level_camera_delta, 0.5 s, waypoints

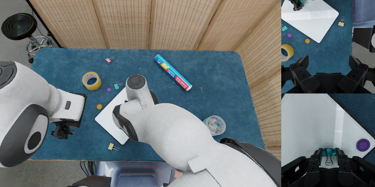R -14 828 247, 0 100 0, 100 0 2, 29. L -234 540 115, -1 100 0, -10 0 -100, 85. Camera 861, 1 93 37, 100 -1 0

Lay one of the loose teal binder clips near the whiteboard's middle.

R501500497499500500471 L500500500
